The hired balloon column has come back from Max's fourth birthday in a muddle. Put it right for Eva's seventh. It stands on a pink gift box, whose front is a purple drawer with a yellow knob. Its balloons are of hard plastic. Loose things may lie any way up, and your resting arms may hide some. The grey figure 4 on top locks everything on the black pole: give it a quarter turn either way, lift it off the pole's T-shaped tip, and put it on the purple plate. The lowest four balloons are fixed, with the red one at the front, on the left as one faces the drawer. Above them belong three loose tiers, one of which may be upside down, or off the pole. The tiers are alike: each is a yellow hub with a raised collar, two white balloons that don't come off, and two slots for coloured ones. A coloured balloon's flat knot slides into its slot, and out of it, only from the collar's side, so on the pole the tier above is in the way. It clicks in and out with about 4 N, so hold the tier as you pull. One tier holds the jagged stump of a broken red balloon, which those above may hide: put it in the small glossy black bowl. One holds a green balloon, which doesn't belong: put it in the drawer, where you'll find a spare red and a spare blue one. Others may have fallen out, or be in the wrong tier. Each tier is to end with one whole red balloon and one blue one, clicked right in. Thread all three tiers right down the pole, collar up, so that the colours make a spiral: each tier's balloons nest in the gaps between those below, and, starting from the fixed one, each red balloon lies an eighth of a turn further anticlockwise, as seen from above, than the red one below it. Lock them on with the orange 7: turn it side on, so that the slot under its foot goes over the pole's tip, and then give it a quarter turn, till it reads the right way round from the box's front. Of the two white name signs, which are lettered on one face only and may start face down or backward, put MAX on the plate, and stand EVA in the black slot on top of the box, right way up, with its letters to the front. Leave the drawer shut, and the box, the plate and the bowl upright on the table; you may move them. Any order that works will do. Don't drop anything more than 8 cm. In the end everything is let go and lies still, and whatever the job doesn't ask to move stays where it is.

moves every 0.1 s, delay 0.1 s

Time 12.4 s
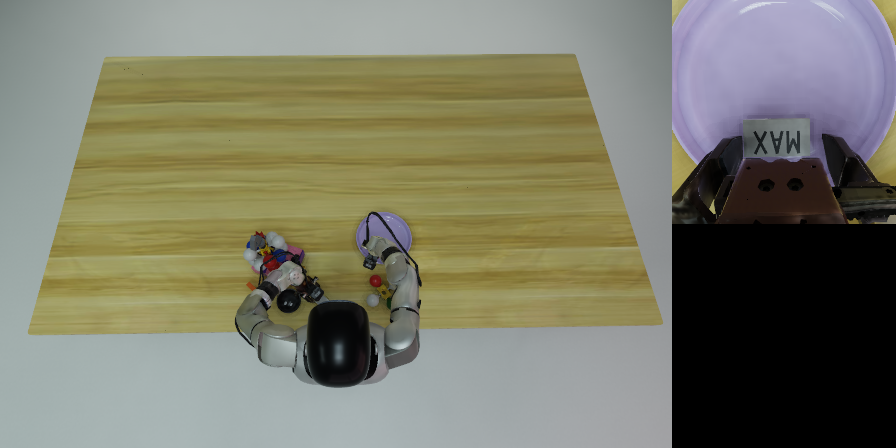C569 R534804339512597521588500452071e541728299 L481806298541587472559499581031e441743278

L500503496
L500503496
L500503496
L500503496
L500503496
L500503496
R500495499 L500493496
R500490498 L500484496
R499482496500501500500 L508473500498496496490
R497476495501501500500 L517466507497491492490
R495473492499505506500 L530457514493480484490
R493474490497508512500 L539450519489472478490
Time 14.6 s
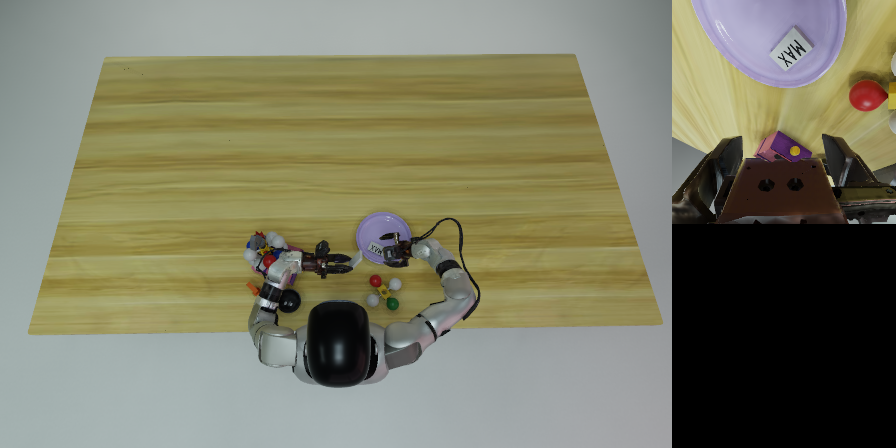C569 R533772329433570523509539408071e571716283 L510750314600500500500560580031e447749273

R493457498493528546500 L486434502473501457490
R495457499493528546500 L479434499475505455490
R497459500495526542500 L467436493480510455490
R499463500495524538500 L459437488483513453490
R500471500497518528500 L452447483489515456490
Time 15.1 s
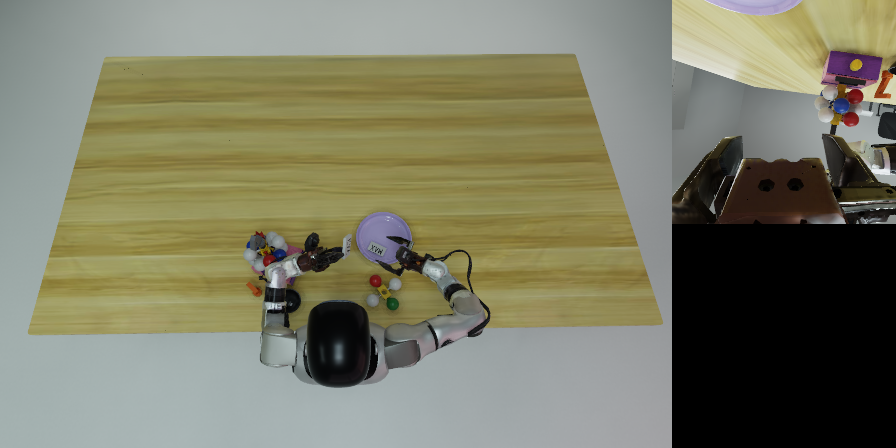C569 R531758326418521553448512415071e576719272 L501720314578438508552571546031e455752271

R501477501498513521500 L449454480494515458490
R501485501499507511500 L457469483499512469490
R502491501500504506500 L465479485501509476490
R502495500 L481490491501505487490
R502497500 L490495495501502493490
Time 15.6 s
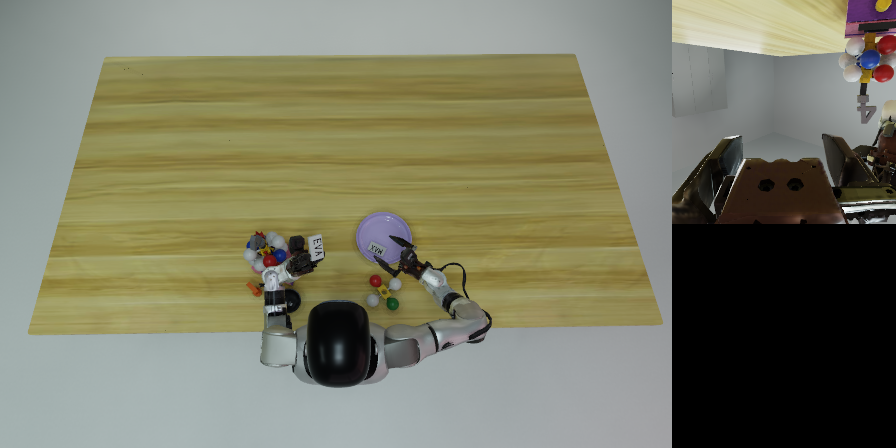C569 R531753327422508562438501421071e577720270 L486708309547412503583545532031e456753270

R501497500 L496497498501501497490
R501497500 L498498499
R501498500 L499498499
L499498499
L499498499
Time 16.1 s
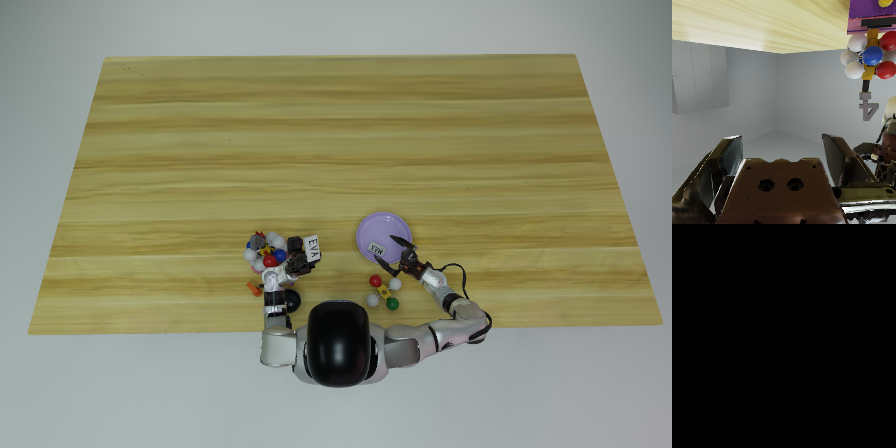C569 R531752327422507563437500422071e577720269 L484707308544410503585542531031e456753269

L500498499
hold
hold
hold
hold
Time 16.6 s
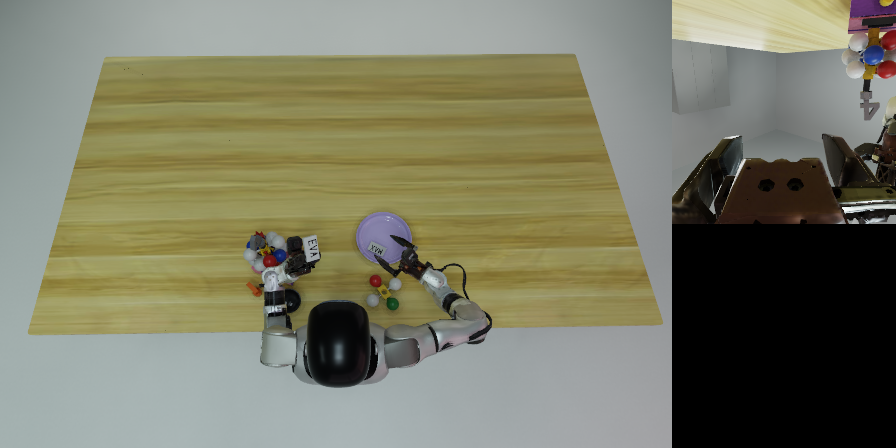C569 R531752327422507563437500422071e577720269 L484707308543410502586541531031e456753269

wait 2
L506503499500498505490
L512507499500497510490
L524517498501493522490
L533526499502491531490
L536538501505487540490
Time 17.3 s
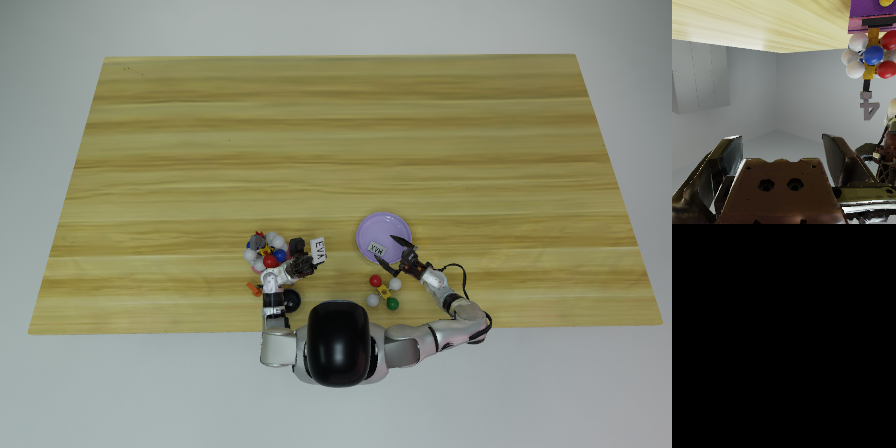C569 R531752327422507563437500422071e577720269 L490710307557418503576554536031e454753268

L536546504507484544490
L527552509510481546490
L519553513513481545490
L507552519517480544490
L498549522519480543490
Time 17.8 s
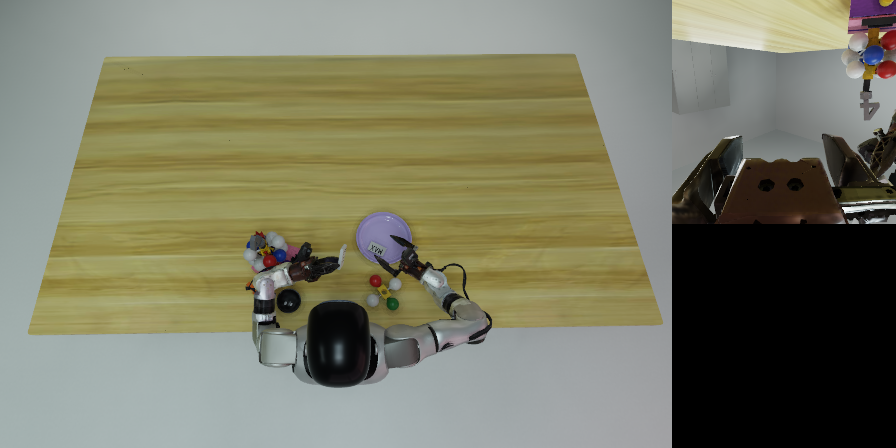C569 R531752327422507563437500422071e577720269 L502733310595474514512578561031e447752265

L487543527522479542490
L481536530524479541490
L474526533528480539490
L469518534530480538490
L466506535532482537490
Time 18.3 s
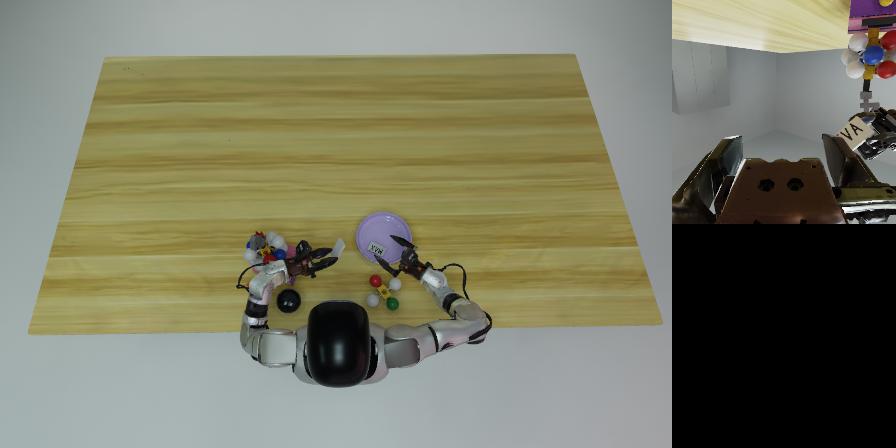C569 R531752327422507563437500422071e577720269 L496747321591517539458544579031e441748264

L465496535534483535490
L466484534537485534490
L467475532539486533490
L472465527541489532490
L477458523542491532490
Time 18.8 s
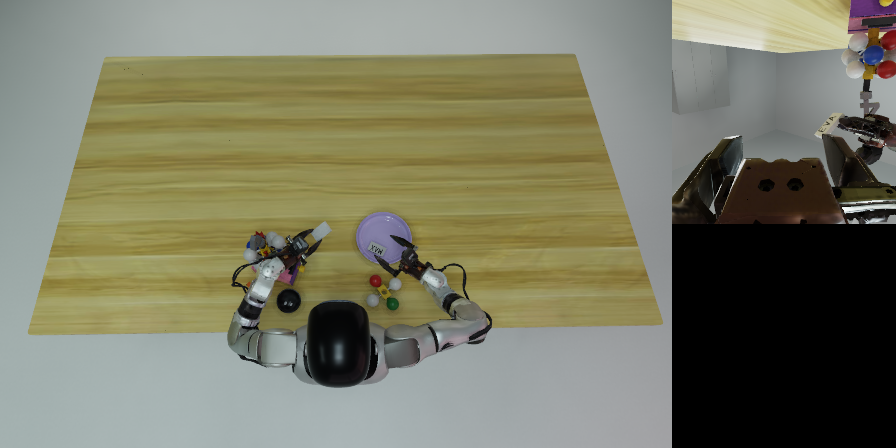C569 R531752327422507563437500422071e577720269 L482742336564526572436466569031e434743265

L485452517543494531490
L491449512544495530490
L500449505544499530490
L506450499544501530490
R498498499505497497500 L515455492543504530490
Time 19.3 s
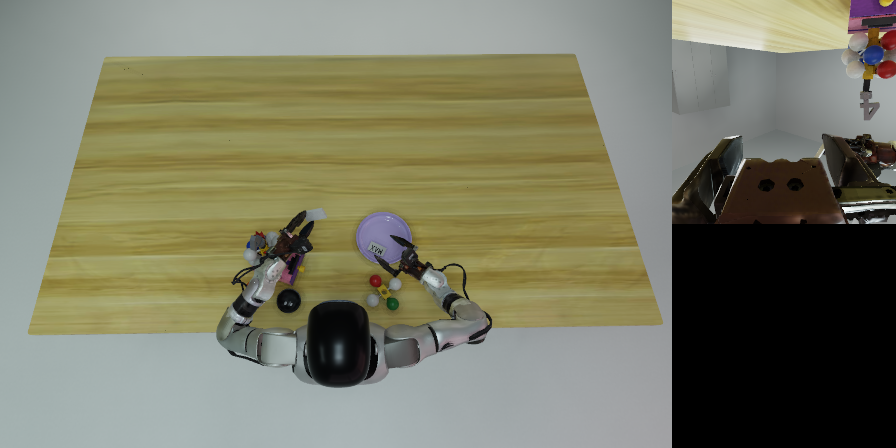C569 R531752327422507563437500422071e577720269 L481721340557499582462411526030e429736268

R496496497510495495500 L520460487543506530490
R491493494520489490500 L527469482542509531490
R487490492527486487500 L530478479540511532490
R484488490534482484500 L532492478538514533490
R483486489538480482500 L532502477536515534490
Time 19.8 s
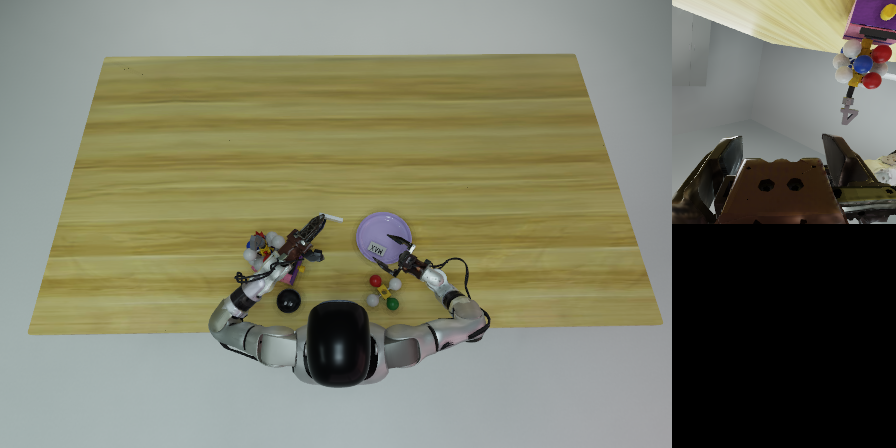C569 R528749325416503554449526418071e576721271 L493708332573480565498404473030e427730272

R481486488540479481500 L529518479533517535490
R481487488541479480500 L527528481531517537490
R480488488541479481500 L519542487527518539490
R480488490541479481500 L513550491525518541490
R481490492537481482500 L501555499520515539490
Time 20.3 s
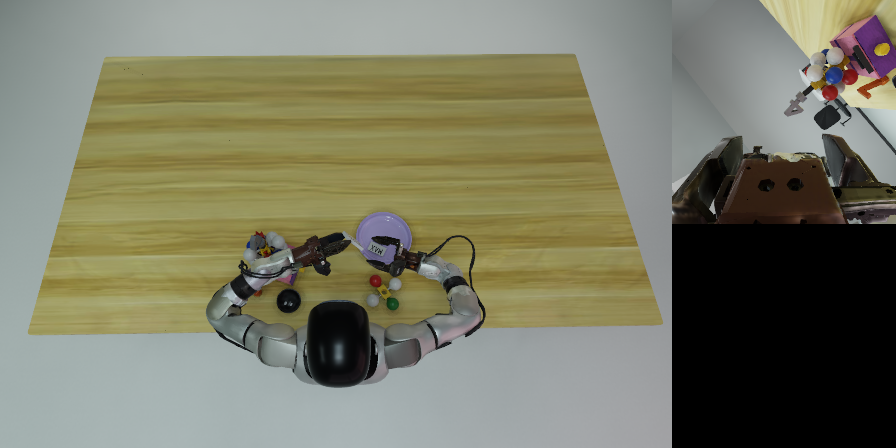C569 R520743321404507527489580441071e574721275 L507717320595500532524435427030e428724278

R482490494534484484500 L494554505517513537490
R482492495526488489500 L490542510512509528490
R483494498519491493500 L489530512508505521490
R488496500510495497500 L491515511505501511490
R494496502505498499500 L494504509503499505490
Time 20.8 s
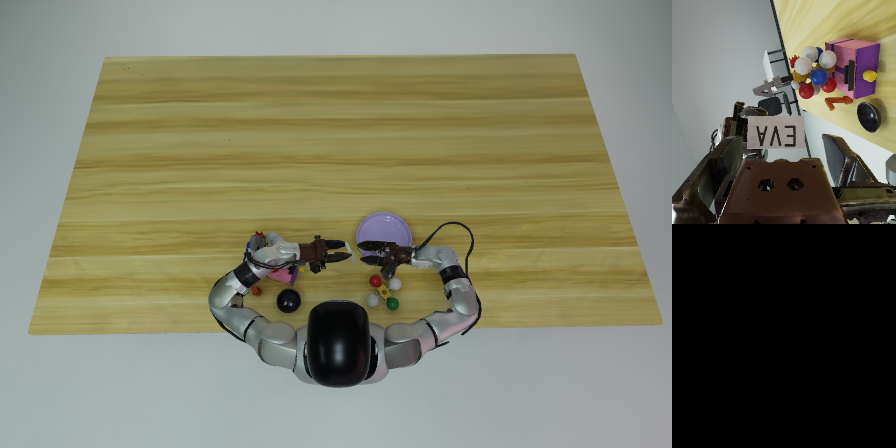C569 R513741318403520512517596477071e573721278 L507737320592536516530464411030e430720284

R497496502 L496498508503498501490
R497496502 L497495508503498500490
R498496502 L497495508503498499490
R498496502 L497495508503498499490
R498498501 L498494507503498499490
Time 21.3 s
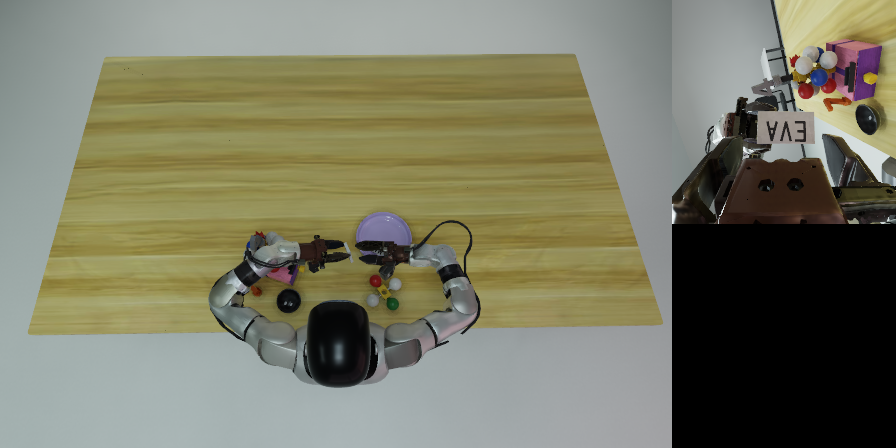C569 R512740319403520511518596479071e573721279 L506738321591539516530466411030e430720285

L499496505
L499498503
L499499502
hold
hold
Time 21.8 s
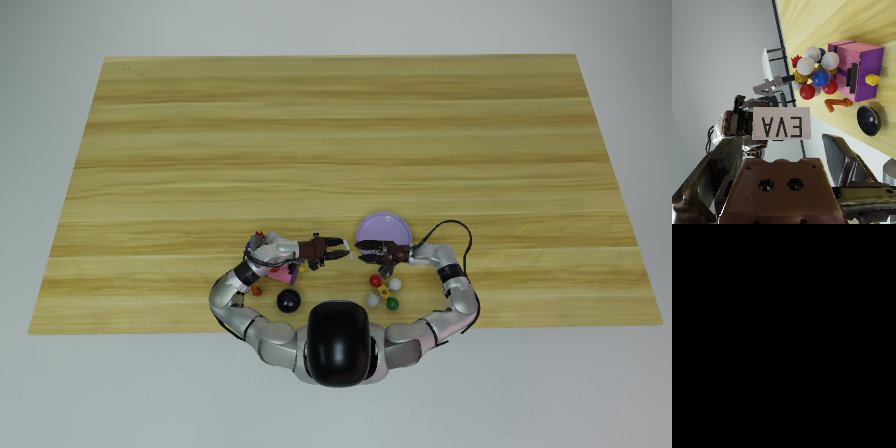C569 R512740319403520511517596480071e573721279 L506737322591538518531467411030e430720285

hold
R495501501500501500500
R490502501500502500500
R486503501
R485504501
R486504501
R487504501
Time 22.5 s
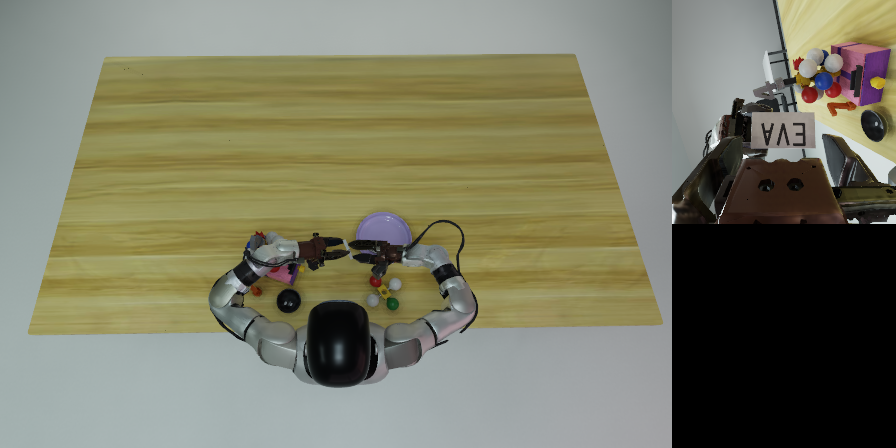C569 R507741320403520513517597480071e572722279 L506737322591538518531467411030e430720284

R492503501499501499460
R496502500499501499460
R499502500499500499460
R500502499499500499460
R500502499499500499460
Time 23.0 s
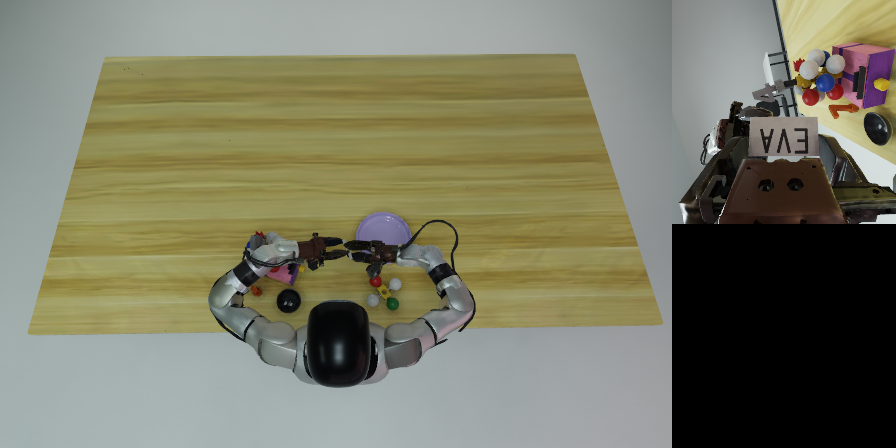C569 R504741320403520514517596480059e571723280 L505737322591538518532467411030e430720284

hold
hold
hold
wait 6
L501499500500500500520
L501499500500500500520
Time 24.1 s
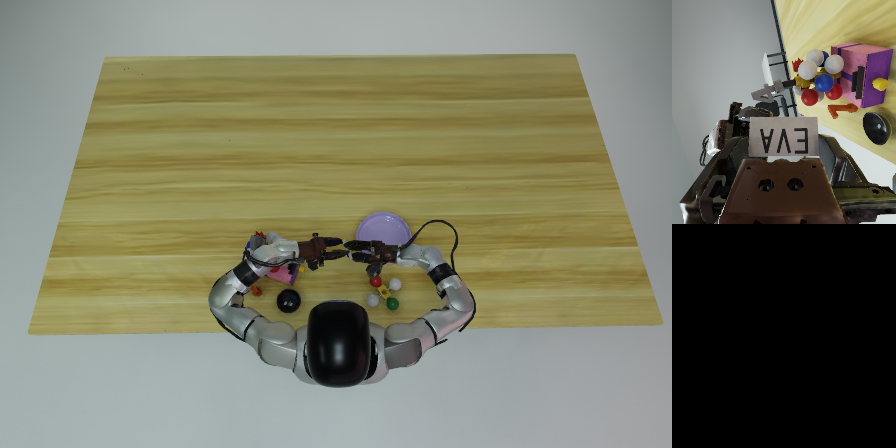C569 R504741320403521514518596479059e571723280 L505737322591538518532467411033e430720284

L501499500500500500517
R500497502 L498503499
R500497502 L498503499
R500497502 L498502500
R501498502 L498502500
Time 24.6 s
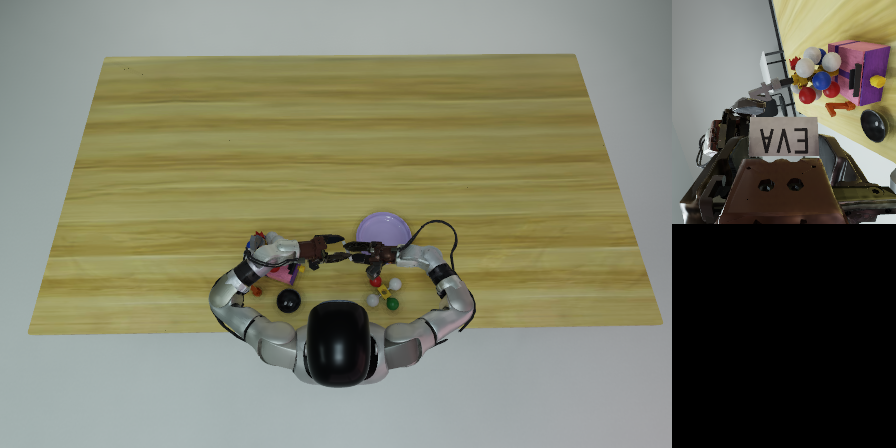C569 R504742319403521513518596478059e571723280 L506737322591538518531468411049e430719284

R500499502 L490498498
R500499501 L482494496
L476487494499499497500
L475483492498499495500
R498494501498502504490 L471476491494494485500
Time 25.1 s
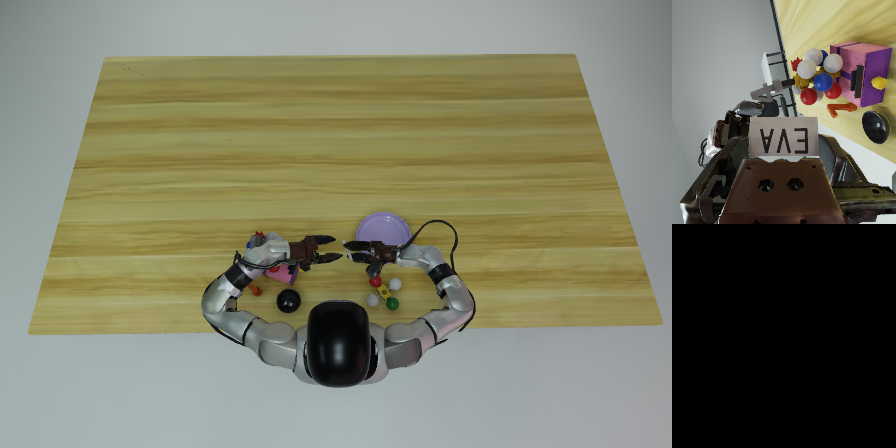C569 R504742320403520513517596479059e571723280 L497734321590538520534465412049e426715277

R495489503496503508490 L468470491490489477500
R489480508489507516490 L464468491486484468500
R484474512484511521490 L463467492485481463500
R478475518475514525490 L462473494485479461500
R474479522469516525490 L462476496486478460500
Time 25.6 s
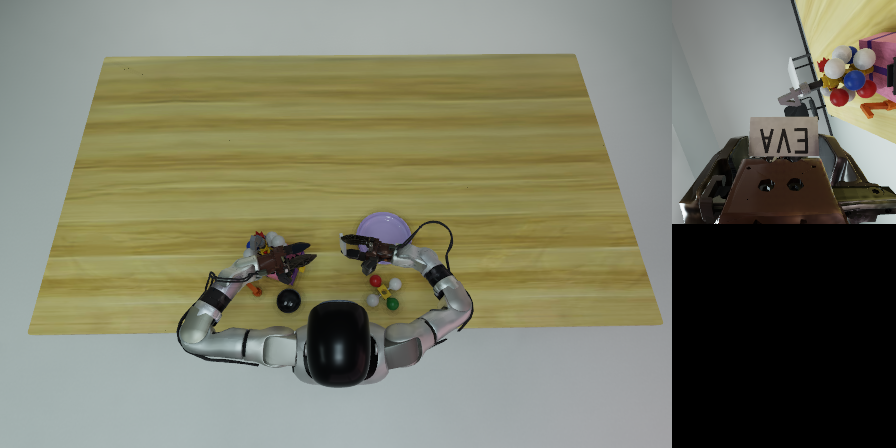C569 R500734323402503521496594467059e570725281 L481727317593511535534434433049e420707263

R471493525465516520490 L460486497486477460500
R469505524463514514490 L458496496485476461500
R464523519461512507490 L456509495483476462500
R460534514460511502490 L455518494481477463500
R456551504460509493490 L459526493481479467500
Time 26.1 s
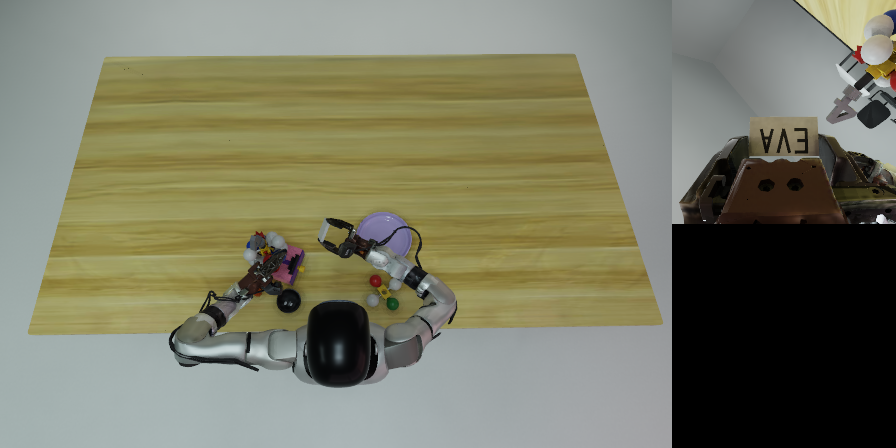C569 R486734333411494544462561431059e562732285 L464724315571475566505408461049e421700258

R454561496460507487490 L462531493482481470500
R457569486463505480490 L473528494486486478500
R462574479466503475490 L480524495489491485500
R472573476471502472490 L490516495493496493500
R479570475475501471490 L495511496496498497500
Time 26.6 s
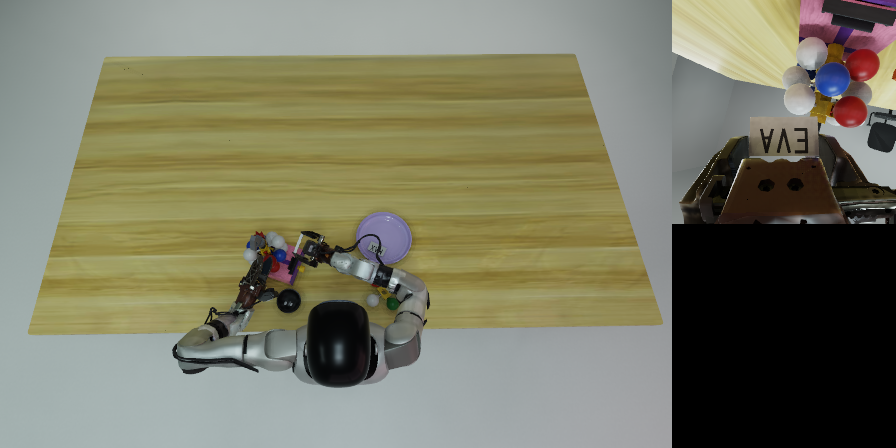C569 R465762329420542542463520409059e544737292 L450734314542470585477405478049e420708254

R485556480483499477490 L498507496497499499500
R490544487489499482490 L499506496
R493531495495499490490 L499506496
R492522498498499495490 L500505496
R494512500 L500504497
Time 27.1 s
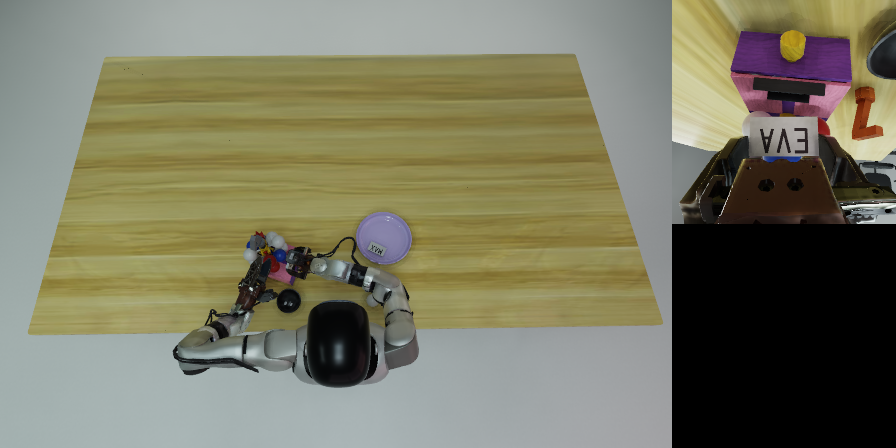C569 R460779324432566532466511407059e531737294 L450735314541470586476405479049e420709254

R496505500 L500502498e500502495
R498501498
R496500496 L501498501
R496499496 L501497502
R496499496
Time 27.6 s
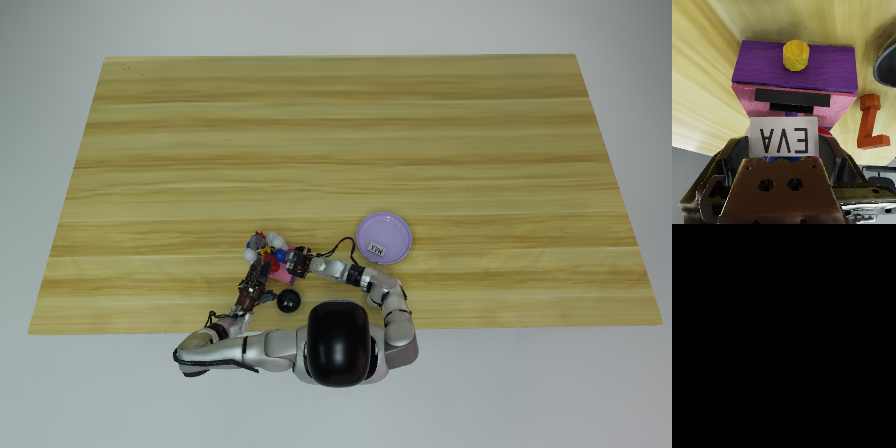C569 R459781325433567533465511407059e529737293 L450735314541471586476405479049e420709253

R497499497 L500502499
R498499498
R498499498
hold
hold
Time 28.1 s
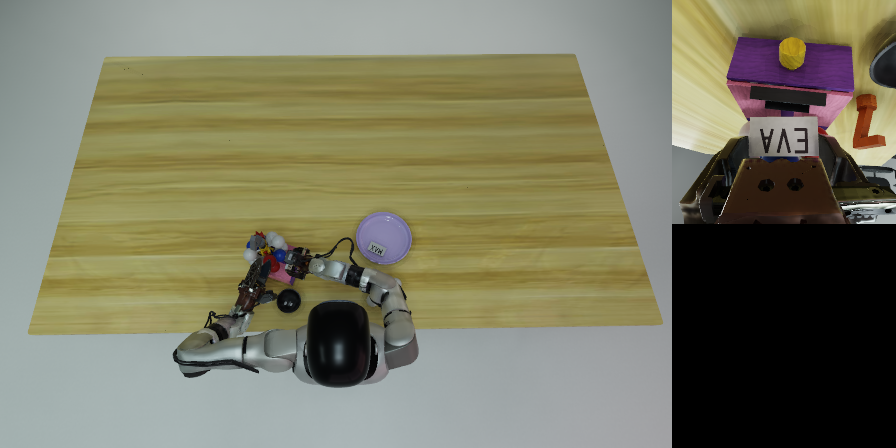C569 R459781324433566532467512406059e528737293 L450735313541471586476405480049e420709253

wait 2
R500502501498501500490
R500505502496501500490
R501509503497502500490
R502510503
R501509502
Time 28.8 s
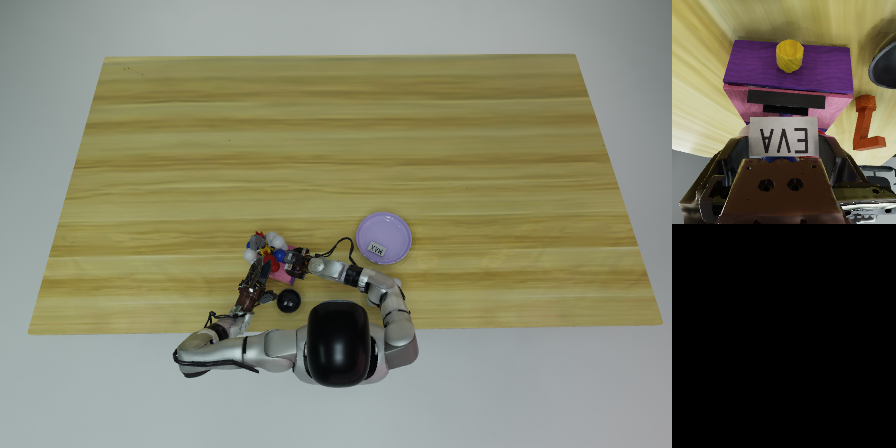C569 R458783324432567531466509406059e528738293 L450735313541471587476405480049e420709252

R502508501
R502506500
R502505499
R501505497
R501505495
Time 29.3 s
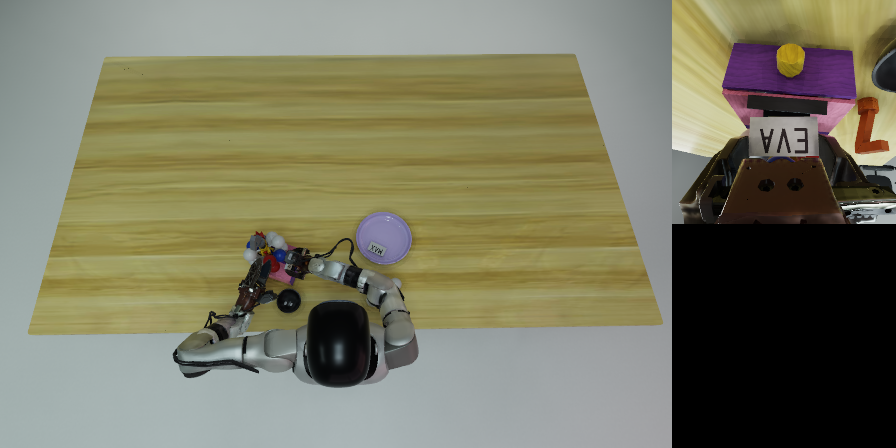C569 R458784324432566531466509406059e527738292 L450735313541471587476405480049e420709252

R500505494498500500490
R500505492496500500490
R500506494493500501490
R501507495490500501490
R501507498489500502490
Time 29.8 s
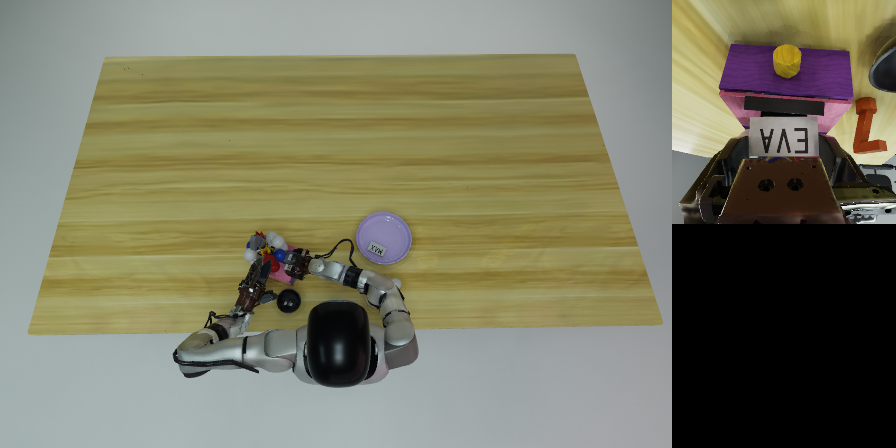C569 R458785323431567528467505406059e527738292 L450735313541471587476405480049e420709252

R502504502491501502490
R503503504494501502490
R503503505497501501490
R501502503
R501501501
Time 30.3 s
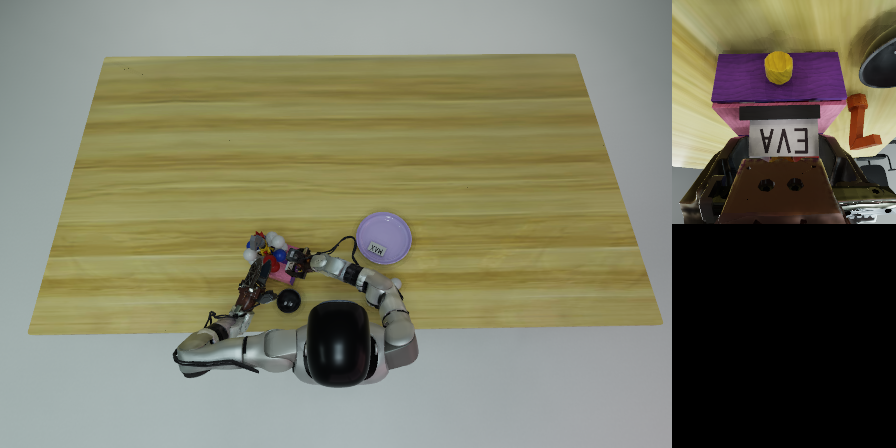C569 R458785324429567522467497406059e526738293 L450735313541471587476405480049e420709252

R501501501
hold
R501502500
R501502499
R501502499
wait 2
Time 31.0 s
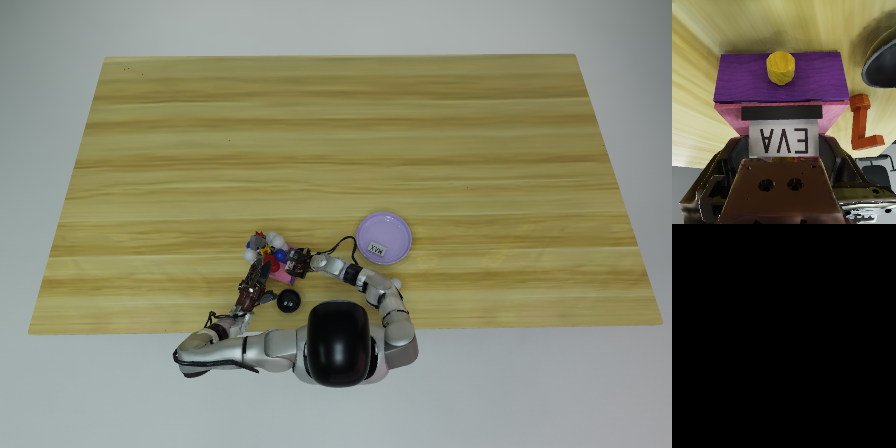C569 R458785324430567523466497406059e526738292 L450735313541471587476405480049e420709252

hold
R501501500499500500514
R501501500499500500513
R506496499500500500511
R511490498
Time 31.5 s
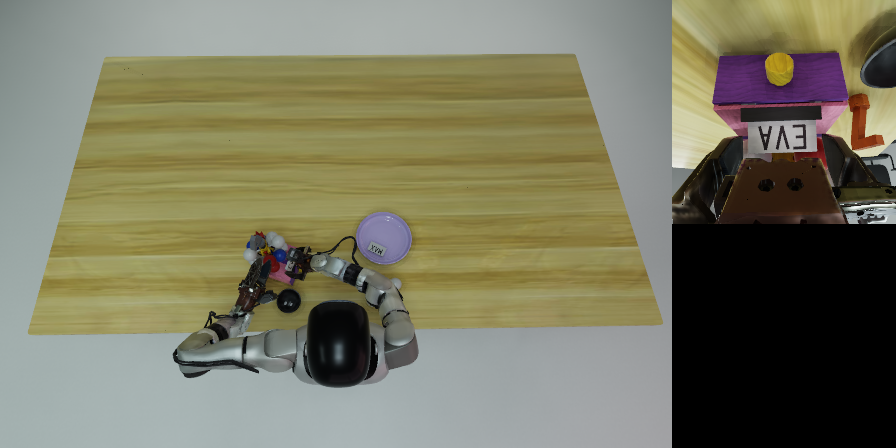C569 R459786324430567523466496406071e528738293 L450735313541471587476405480049e420709252

R514484495
R515482493
R514491492500500499469
R513500493500500497469
R515518494500499494482
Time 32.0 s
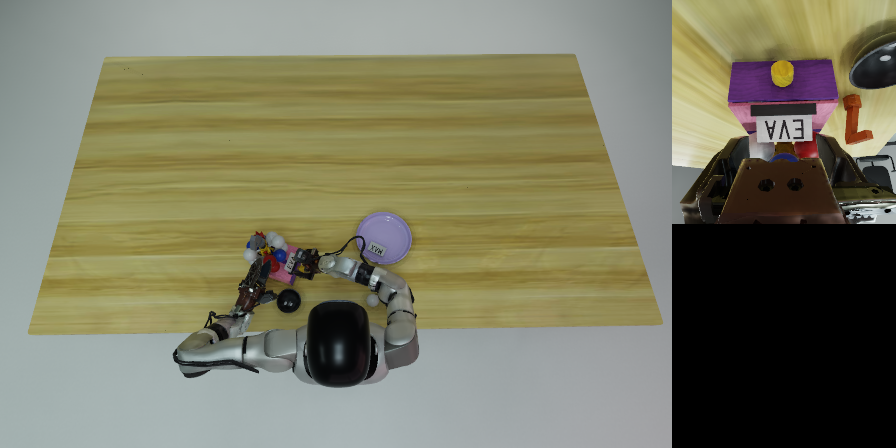C569 R465782321431569523466497406043e535738293 L450735313541471587476405480049e420709252

R519531494500498491500
R516534496500498491500
R512528500501499493500
R507516502502500496500
R503507502
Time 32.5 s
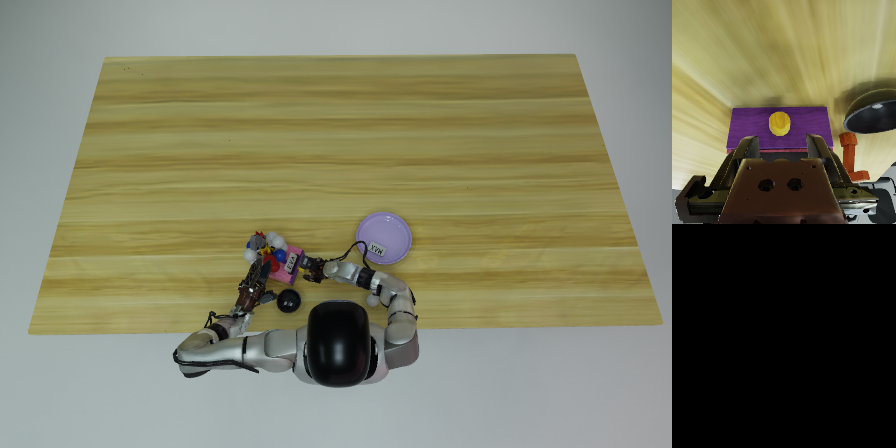C569 R471793319438576521467499406041e536740291 L450735313541471587476405480049e420709252

R501501502
hold
hold
hold
R496505502
